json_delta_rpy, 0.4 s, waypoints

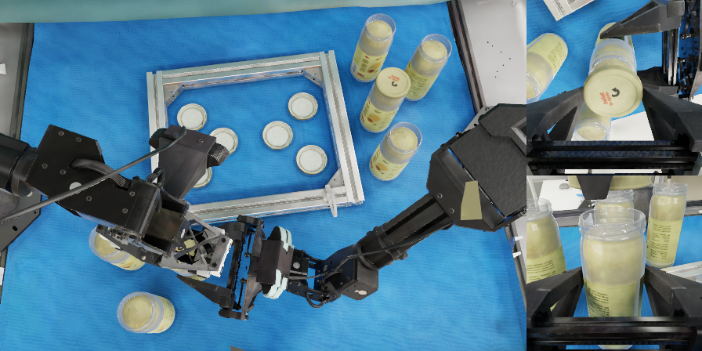R -142 100 85, 23 97 0, 97 -23 0, 54. L -143 104 173, -1 1 -100, -37 -93 -1, 54. Camera -255 -12 784, 32 -1 -95, -6 -100 -1

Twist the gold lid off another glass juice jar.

{"right": {"position": {"x": -0.7, "y": -0.6, "z": 1.4}, "rotation": {"roll": 0.2, "pitch": 0.0, "yaw": 0.2}, "grip": 1.00}, "left": {"position": {"x": 13.1, "y": -14.4, "z": 7.7}, "rotation": {"roll": -8.9, "pitch": 2.3, "yaw": 1.5}, "grip": 0.64}}
